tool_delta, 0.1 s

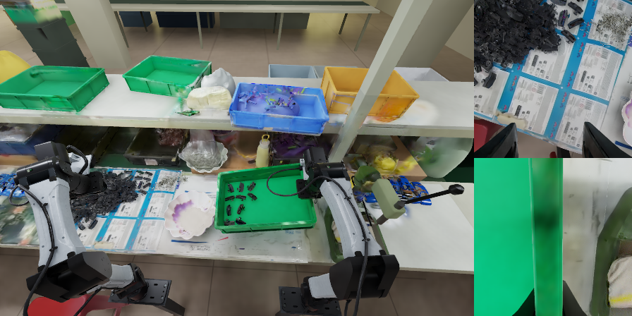R 269 654 418, 13 93 34, 99 -14 -1, 10. L -488 579 391, -13 89 44, 96 0 28, 47. Camera 880, 0 74 68, 100 0 0

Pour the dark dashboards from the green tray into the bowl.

R556475425494525496490 L500500500500500500501
